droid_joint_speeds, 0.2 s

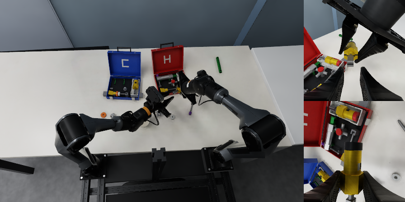R joints 25 81 -51 2 35 87, 307 -141 162, 45 23 -87, -78 -38 -50, 33. L joints -56 94 -38 -11 -40 8, 264 -81 173, 54 -81 -23, -84 -55 -2, 24. Camera -153 26 922, 47 -3 -88, -5 -100 0

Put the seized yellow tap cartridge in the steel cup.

[-0.01, 0.01, 0.00, 0.01, -0.01, -0.02, 0.82, 0.00, 0.00, -0.02, -0.01, 0.01, 0.01, 0.76]
